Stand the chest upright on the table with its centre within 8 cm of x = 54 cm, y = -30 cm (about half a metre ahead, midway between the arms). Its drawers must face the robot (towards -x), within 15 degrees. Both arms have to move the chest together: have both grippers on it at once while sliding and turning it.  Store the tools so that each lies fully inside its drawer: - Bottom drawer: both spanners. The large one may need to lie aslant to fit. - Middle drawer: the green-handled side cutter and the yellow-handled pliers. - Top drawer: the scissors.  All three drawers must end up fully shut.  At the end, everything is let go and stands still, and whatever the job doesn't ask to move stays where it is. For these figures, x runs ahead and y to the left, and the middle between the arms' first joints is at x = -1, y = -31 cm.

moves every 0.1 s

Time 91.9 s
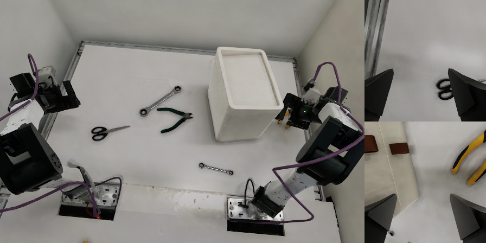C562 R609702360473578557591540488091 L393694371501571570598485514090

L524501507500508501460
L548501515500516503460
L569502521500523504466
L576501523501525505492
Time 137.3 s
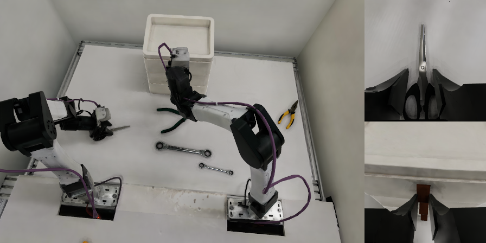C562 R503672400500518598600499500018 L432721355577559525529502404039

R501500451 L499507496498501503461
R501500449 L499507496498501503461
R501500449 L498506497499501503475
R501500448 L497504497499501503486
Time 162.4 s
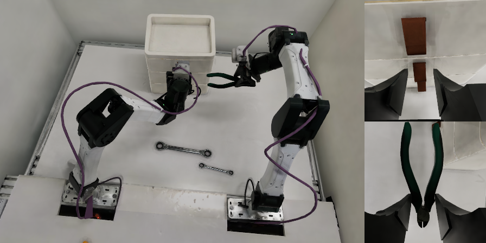C562 R556671383428568514500480598041 L506689401507515599600499493041

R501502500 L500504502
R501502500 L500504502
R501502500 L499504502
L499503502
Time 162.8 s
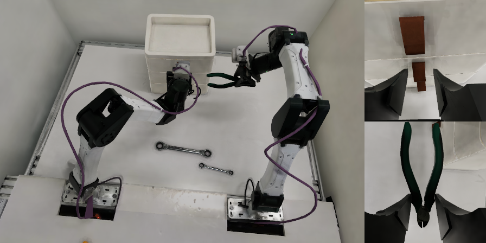C562 R556671383428568514500480598041 L506690401508515599600500492041

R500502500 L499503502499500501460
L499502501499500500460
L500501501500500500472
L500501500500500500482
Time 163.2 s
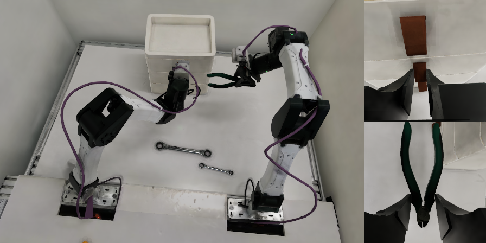C562 R556671383428568514500480598041 L506690402508516598600500492018

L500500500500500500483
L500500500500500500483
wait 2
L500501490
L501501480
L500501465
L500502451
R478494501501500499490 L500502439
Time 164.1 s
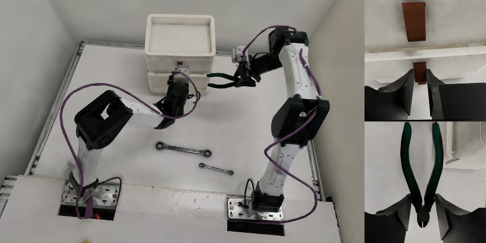C562 R556671383428568514500480598041 L506690395508515599600500492018

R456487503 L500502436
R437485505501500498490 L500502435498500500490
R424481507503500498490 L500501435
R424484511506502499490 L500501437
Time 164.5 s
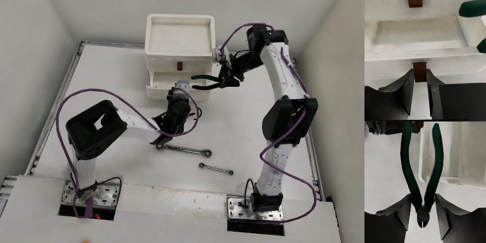C562 R538671382429570508495484599041 L505690378508515599600500492018

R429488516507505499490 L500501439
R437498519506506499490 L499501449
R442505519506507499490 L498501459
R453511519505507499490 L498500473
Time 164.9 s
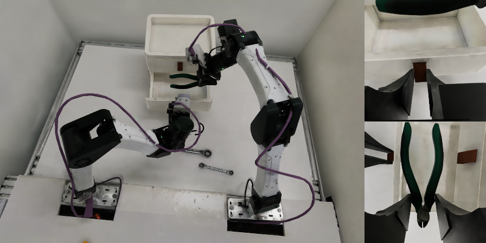C562 R519670383431572511496481598041 L506690366507515599600500493018

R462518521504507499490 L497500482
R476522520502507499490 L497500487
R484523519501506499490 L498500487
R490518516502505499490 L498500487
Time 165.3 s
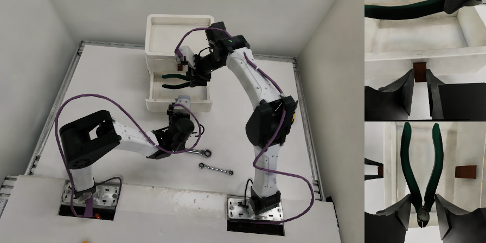C562 R513674385433573514500481598040 L506690365507515599600500493018

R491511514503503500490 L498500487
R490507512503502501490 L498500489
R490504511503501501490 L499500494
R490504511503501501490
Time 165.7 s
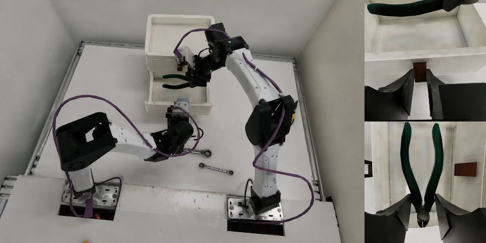C562 R514676386434574515501482598040 L505690362508516598600500492018

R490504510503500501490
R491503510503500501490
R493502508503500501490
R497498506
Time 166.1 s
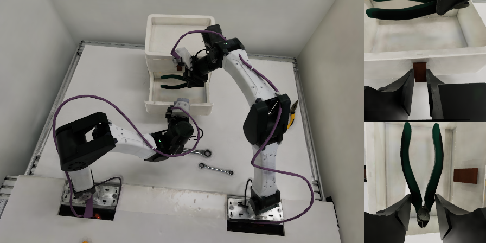C562 R511678387434573515501481598040 L505690362508516598600500492018

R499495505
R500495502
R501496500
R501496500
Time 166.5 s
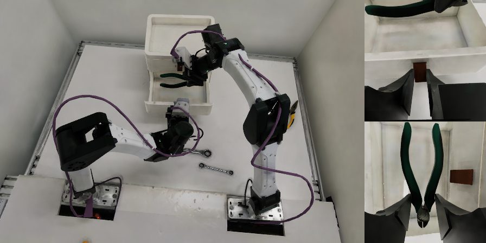C562 R511678388433573516502479598040 L505690362508516598600500492018

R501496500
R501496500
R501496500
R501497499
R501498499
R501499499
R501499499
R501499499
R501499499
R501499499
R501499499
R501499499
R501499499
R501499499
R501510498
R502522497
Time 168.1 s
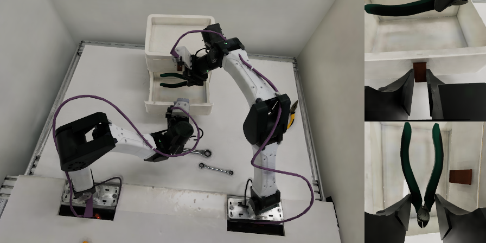C562 R511678388433573516502480598040 L505690362508516598600500492018

R502533496
R502536497501501500490
R500530502504501501490
R499524506506501502490
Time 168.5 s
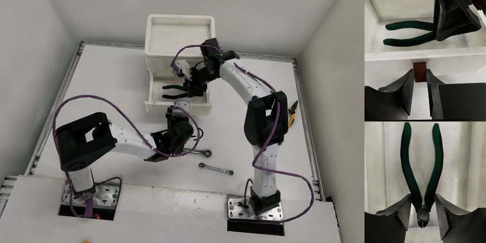C562 R512693385435575512501485599040 L505690362508516598600500492018

R498516507507501502490
R497512507507501502490
R498508507506501502490
R498506505505501502490
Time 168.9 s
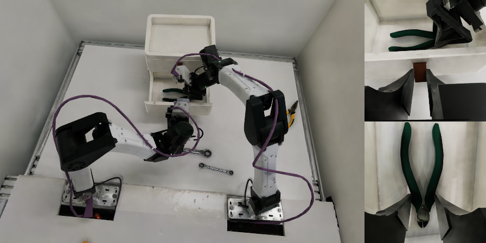C562 R512699386435575514501483598040 L505690362508516598600500492018

R498503504504500501490
R499503502503500501490
R499501502
R499502501
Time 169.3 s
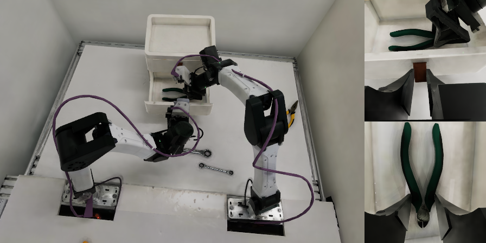C562 R512699387435574515502481598040 L505690362508516598600500492018

hold
R500502500
R500502499
R500502499
hold
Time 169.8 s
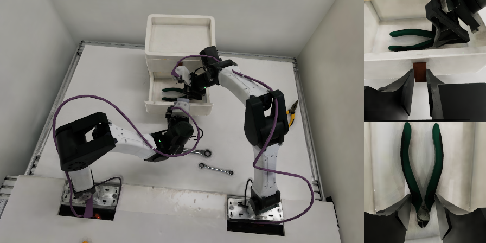C562 R512699387434574516502480598040 L505690362508516598600500492018

hold
R500501499500500500523
R500502499500500500523
R500502499500500500522
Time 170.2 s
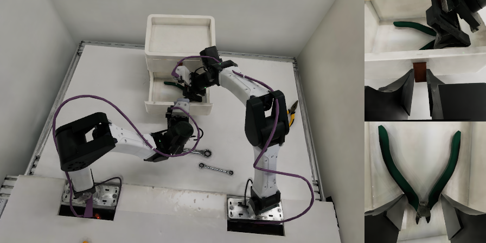C562 R512699387434573517502478598061 L505690362508516598600500492018

R501503498
R501504497
R501504497
R501503497
R501503497
R501503497
R501503497
R501503497
R501491498
R501479498
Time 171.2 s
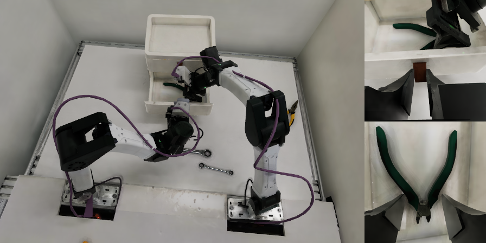C562 R512699387434573517502479598062 L505690362508516598600500492018

R501462498
R499444501
R506434503501504500500
R514434500500508500500
